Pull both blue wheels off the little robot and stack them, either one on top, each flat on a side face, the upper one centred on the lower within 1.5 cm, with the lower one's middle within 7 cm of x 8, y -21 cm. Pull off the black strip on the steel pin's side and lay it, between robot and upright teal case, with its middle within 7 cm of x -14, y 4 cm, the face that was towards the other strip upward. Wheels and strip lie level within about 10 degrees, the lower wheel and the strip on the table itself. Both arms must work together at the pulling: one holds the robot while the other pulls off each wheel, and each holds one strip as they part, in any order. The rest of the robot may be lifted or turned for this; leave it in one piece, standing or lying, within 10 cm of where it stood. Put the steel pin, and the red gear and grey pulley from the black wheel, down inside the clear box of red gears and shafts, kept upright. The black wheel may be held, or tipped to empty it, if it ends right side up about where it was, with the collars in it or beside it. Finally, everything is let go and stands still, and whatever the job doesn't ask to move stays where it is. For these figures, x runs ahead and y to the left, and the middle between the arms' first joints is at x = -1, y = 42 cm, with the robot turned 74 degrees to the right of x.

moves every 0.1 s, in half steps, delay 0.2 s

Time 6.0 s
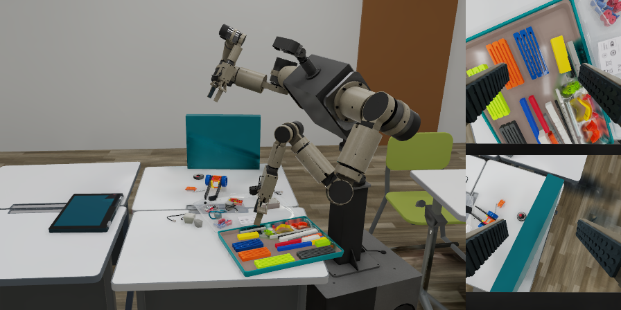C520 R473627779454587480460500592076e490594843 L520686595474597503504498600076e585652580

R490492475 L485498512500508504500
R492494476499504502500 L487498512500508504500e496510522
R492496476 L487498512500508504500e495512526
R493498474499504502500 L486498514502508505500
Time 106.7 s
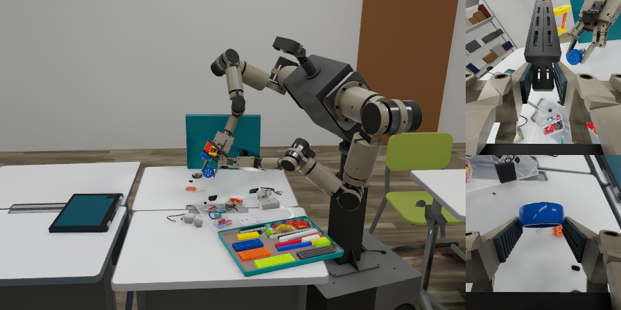C520 R472690709459573445409464520048e495577783 L490662668426524563566541563023e604675619

R486502497512478519500 L498500499526492475490
R486502497514476520490 L500498500526492475490
R486502497516476521490 L500498500526492475490e496500492
R486504497516476521504e498508499 L500500500525492477490e497500484
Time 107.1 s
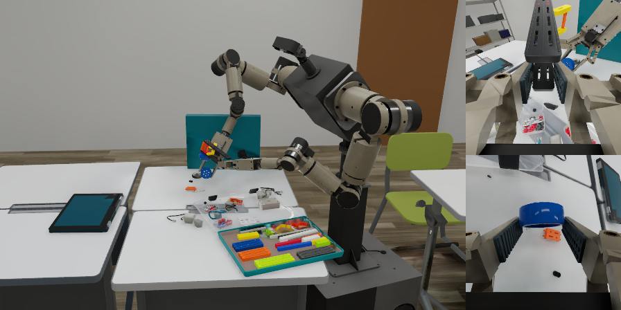C520 R469691708458572445414449498048e496577781 L490663668427525563568514572023e604674621

R487502495513476522500e492512505 L500502500523492477490
R490504492512478519490 L500500500526490475490
R488504491516478521490 L500498500526490475490e498500499
R488504491516478521504 L500500500526492475490e497500484
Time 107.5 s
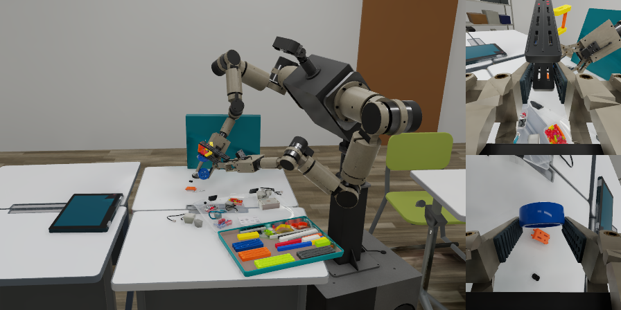C520 R466691707457571445426437477048e497578779 L490662668427526564563487577023e603674622

R489504490516476521500e499510497 L498500499523492477490
R489504490516476521490e495512502 L498500499523490477490
R490504488515478518490 L500498500526490475490e498500495
R489504490516478521504 L500500500526490475490e499502480
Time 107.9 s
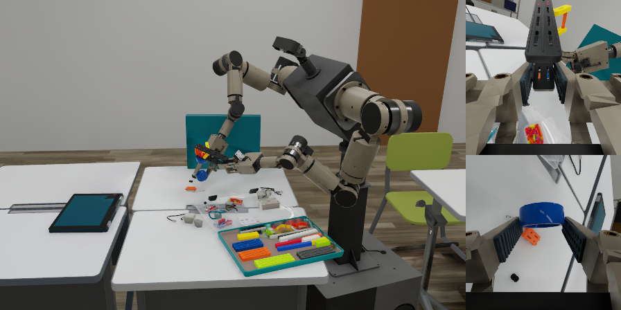C520 R463692705455571446443430457048e499578775 L490662668428527564552461576023e602674623

R487504489516476521500e503510491 L500502500523490477490
R489506490516476521490e496512499 L500500500524492475490
R489504490514478520490 L500498500526492475490e495498490
R489506490516478521504 L498498499525490477490e498502482
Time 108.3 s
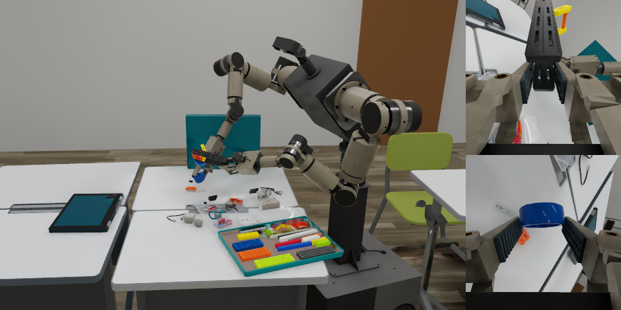C520 R461693703453570446463429439048e501579771 L490663668428529564537438569023e602673623

R489506490516476521500 L500502500524490475490
R489504490516476521490e496512500 L500500500524490475490
R489504490516478521490e496512500 L500500500525492477490e498500489
R490504488517480519504 L500500500526490475490e498502476
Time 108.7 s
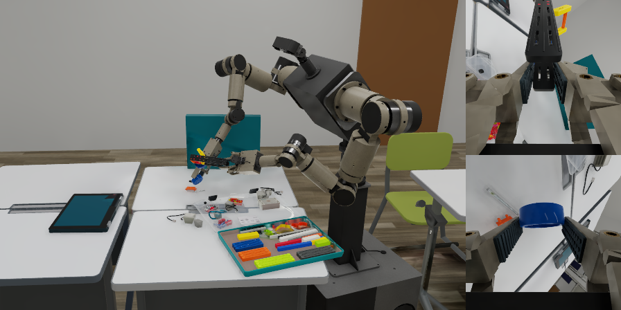C520 R458694700452569446487434426048e503581767 L490662668429530564518420557023e600673623

R489504490518478520500 L501504498524490475490
R487504489518478520490e503508491 L499498502525492477490
R489504490517478519490e499512497 L499498502523490477490e496498492
R489506490517478519504 L500500500524488475490e497500484
